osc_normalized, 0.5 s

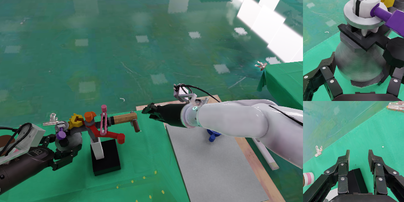R 645 -168 181, 62 36 -70, -28 -73 -62, 34. L 564 111 191, 65 -54 -54, -63 -77 2, 80. Camera 220 -48 763, 63 -19 -75, -20 -98 7

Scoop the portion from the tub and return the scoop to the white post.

[0.000, 0.000, 0.000, 0.000, 0.000, 0.000, 0.30, -0.007, -0.023, -0.015, -0.007, 0.008, -0.014, -0.38]
